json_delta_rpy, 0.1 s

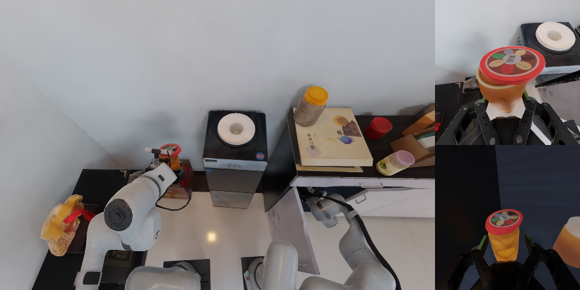R 526 -509 84, 92 36 -13, 36 -93 -1, 86. L 390 176 612, 66 -10 -75, -16 -99 0, 75. Camera 75 -20 1305, 51 1 -86, -4 -100 -4

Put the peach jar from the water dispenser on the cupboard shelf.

{"right": {"position": {"x": -12.1, "y": -5.1, "z": 0.8}}, "left": {"grip": 0.40}}
